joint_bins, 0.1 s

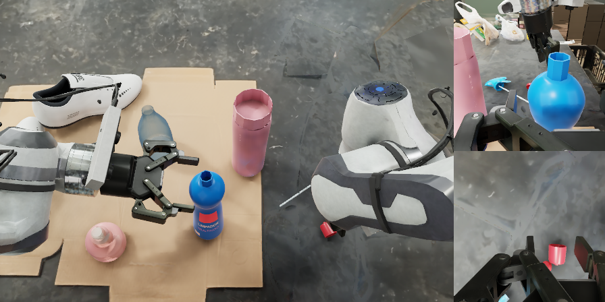R joints 6 0 2 -150 -6 135 -9, 359 -269 98, -24 -11 -96, -34 94 -2, 48. L joints -25 14 22 -138 -84 95 -29, 419 32 213, -11 -97 -21, -99 12 0, 88. Camera 125 0 855, 49 -4 -87, -8 -100 0

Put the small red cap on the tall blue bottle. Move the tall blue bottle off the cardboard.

128 134 128 128 128 136 129 140 127 128 127 128 126 129 128 255
